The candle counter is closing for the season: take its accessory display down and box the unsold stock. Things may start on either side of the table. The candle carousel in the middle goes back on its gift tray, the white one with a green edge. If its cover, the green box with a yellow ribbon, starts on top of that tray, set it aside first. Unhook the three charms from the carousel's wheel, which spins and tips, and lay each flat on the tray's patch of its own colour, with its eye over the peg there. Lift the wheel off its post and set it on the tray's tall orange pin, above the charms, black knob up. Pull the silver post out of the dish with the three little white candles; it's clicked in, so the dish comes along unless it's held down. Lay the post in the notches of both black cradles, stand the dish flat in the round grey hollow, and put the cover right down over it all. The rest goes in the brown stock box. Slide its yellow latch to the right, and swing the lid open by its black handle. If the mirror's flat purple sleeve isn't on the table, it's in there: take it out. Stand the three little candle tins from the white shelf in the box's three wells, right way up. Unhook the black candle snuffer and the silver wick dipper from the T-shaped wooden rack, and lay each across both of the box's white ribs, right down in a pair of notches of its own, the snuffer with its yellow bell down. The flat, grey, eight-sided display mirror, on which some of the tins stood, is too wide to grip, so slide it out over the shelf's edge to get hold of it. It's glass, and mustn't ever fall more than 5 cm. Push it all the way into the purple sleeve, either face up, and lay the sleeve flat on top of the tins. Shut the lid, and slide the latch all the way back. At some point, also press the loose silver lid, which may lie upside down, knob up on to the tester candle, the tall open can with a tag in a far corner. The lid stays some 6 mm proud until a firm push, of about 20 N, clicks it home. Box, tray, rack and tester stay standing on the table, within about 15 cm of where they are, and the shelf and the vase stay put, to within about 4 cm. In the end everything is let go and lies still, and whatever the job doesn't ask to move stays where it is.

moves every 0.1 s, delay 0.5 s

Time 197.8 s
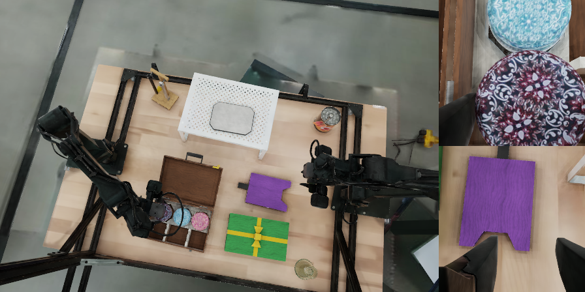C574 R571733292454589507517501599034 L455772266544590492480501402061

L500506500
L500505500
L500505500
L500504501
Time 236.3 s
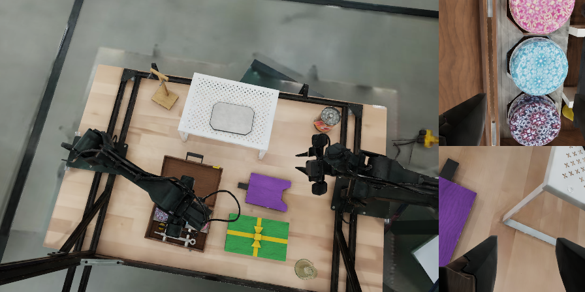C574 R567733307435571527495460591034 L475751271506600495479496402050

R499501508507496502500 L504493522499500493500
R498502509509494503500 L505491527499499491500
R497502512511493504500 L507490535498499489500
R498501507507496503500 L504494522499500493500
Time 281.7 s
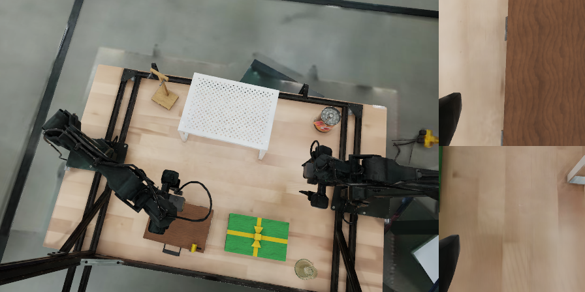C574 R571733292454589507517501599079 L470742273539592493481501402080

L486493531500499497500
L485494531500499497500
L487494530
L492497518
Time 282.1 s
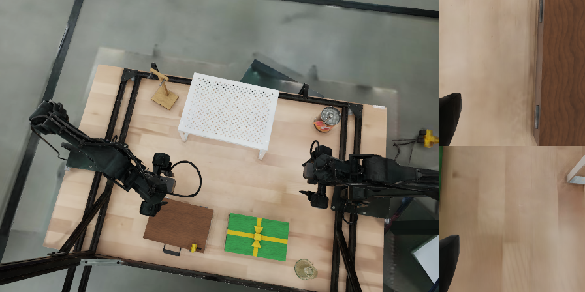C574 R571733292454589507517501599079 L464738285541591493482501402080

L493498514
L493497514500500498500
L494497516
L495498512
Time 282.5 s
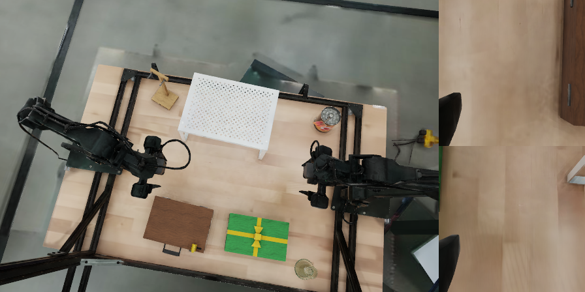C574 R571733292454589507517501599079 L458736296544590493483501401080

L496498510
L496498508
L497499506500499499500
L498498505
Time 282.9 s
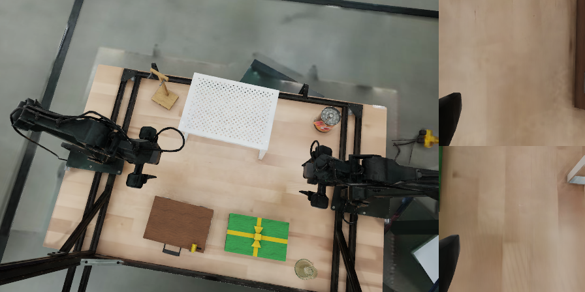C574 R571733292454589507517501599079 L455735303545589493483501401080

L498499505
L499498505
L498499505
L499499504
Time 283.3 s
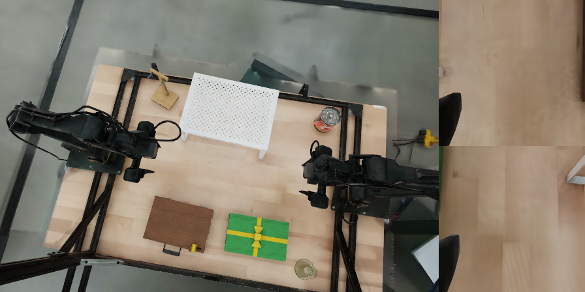C574 R571733292454589507517501599079 L453735306546589493483501401080

L500499503
L501498501
hold
hold
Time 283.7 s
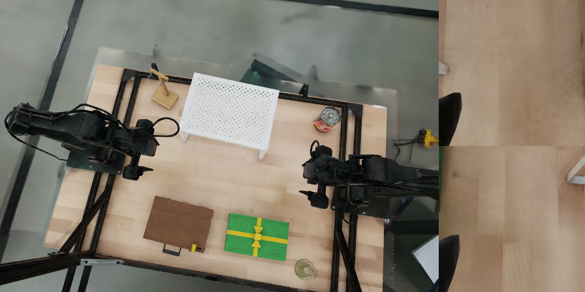C574 R571733292454589507517501599079 L452734308546589493484501401080

hold
hold
hold
hold
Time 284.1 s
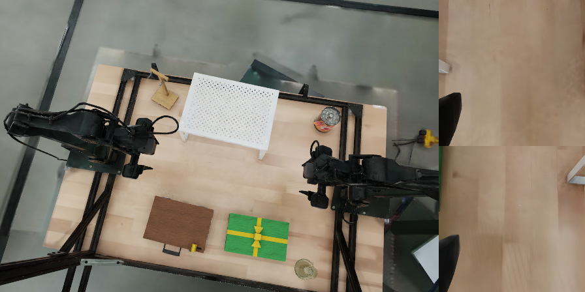C574 R571733292454589507517501599079 L452734308546589493484501401080

hold
hold
hold
hold
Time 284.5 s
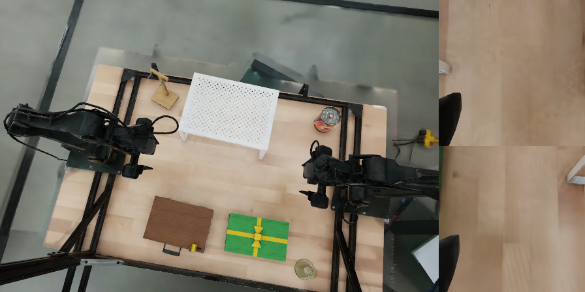C574 R571733292454589507517501599079 L452734308546588493484501401080

hold
hold
hold
hold
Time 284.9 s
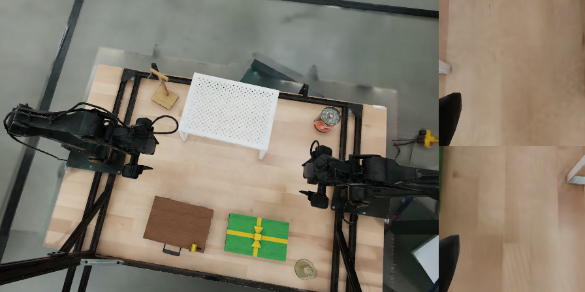C574 R571733292454589507517501599079 L452734308546588493484501401080

done
